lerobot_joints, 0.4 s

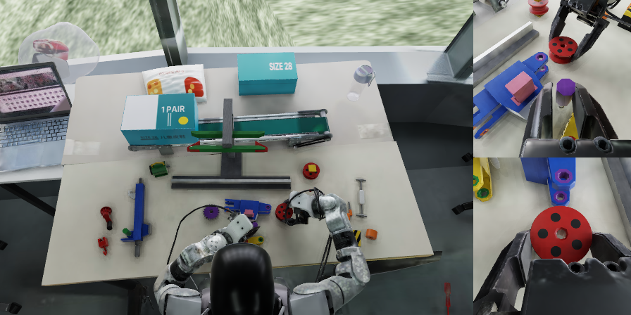R joints -33 -48 15 14 13 9 75, 286 -139 25, 11 71 -69, 99 -15 0, 53. L joints -28 27 -24 -47 -45 73 6, 232 -39 80, 48 -71 -51, -83 -56 0, 16. Camera -30 8 1063, 45 0 -90, -3 -100 -2
{"right_j1.pos": -32.9, "right_j2.pos": -47.9, "right_j3.pos": 14.9, "right_j4.pos": 14.5, "right_j5.pos": 12.9, "right_j6.pos": 8.7, "right_j7.pos": 75.0, "right_grip.pos": 65, "left_j1.pos": -27.7, "left_j2.pos": 26.9, "left_j3.pos": -23.8, "left_j4.pos": -46.6, "left_j5.pos": -44.7, "left_j6.pos": 72.9, "left_j7.pos": 5.7, "left_grip.pos": 19}

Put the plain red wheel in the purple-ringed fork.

{"right_j1.pos": -35.3, "right_j2.pos": -46.7, "right_j3.pos": 15.9, "right_j4.pos": 17.9, "right_j5.pos": 12.3, "right_j6.pos": 6.7, "right_j7.pos": 75.7, "right_grip.pos": 16, "left_j1.pos": -27.7, "left_j2.pos": 26.9, "left_j3.pos": -23.8, "left_j4.pos": -46.6, "left_j5.pos": -44.7, "left_j6.pos": 72.9, "left_j7.pos": 5.7, "left_grip.pos": 0}
